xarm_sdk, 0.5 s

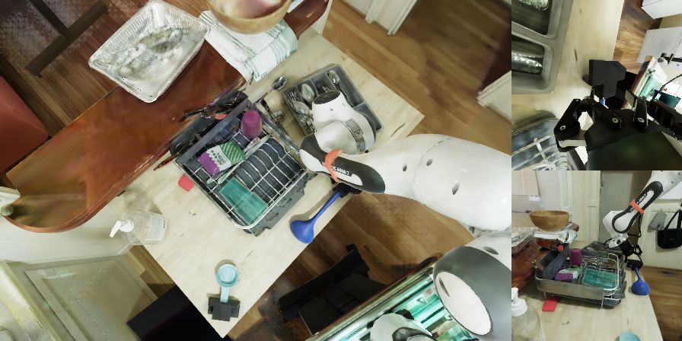R 455 -125 57, -60 -6 -80, -75 -32 58, 70. Camera 442 217 915, 23 -13 -97, -49 -87 0
arm.set_servo_cartesian([455.1, -124.9, 57.2, 143.9, 8.0, -73.0])
arm.set_gripper_position(707)

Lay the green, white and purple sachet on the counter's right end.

arm.set_servo_cartesian([501.4, -108.2, 143.5, 151.1, 6.6, -74.6])
arm.set_gripper_position(846)
